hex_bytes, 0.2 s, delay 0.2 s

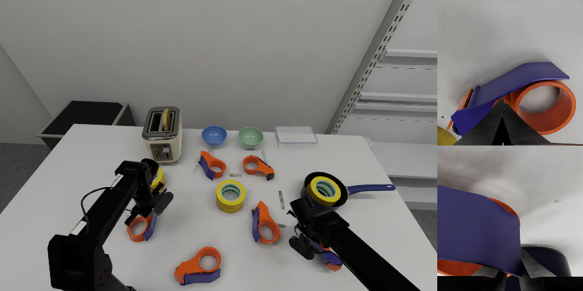R 351 743 318, 40 82 40, -72 1 69, 9. L -233 714 349, 0 100 -2, -49 -2 -87, 0. Camera 802, 1 72 70, 100 -2 0

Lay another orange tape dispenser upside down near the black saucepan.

8597F68738068077FDFFF800800800800800800FFF
